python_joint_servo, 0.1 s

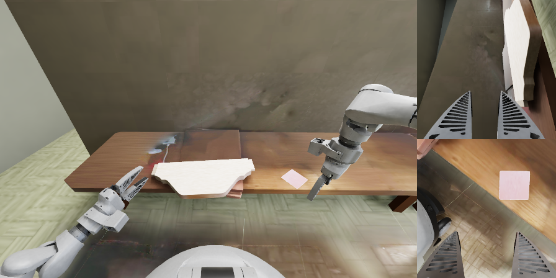R joints 30 -70 -90 -97 41 -78 43, 470 -417 113, 0 0 -100, 59 -81 0, 117. L joints 70 59 18 -82 48 -21 47, 513 299 153, 87 -48 7, 5 -5 -100, 58. Base. Camera 43 23 675, 81 0 -59, 0 -100 0
right.servo_j([0.529, -1.221, -1.568, -1.700, 0.719, -1.364, 0.759])
right.gripper.move(0.117)
left.servo_j([1.227, 1.033, 0.308, -1.425, 0.834, -0.367, 0.819])
left.gripper.move(0.058)
base.move(0.000, 0.000, 0.000)

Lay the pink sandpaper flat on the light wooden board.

right.gripper.move(0.118)
base.move(0.010, 0.000, 0.000)
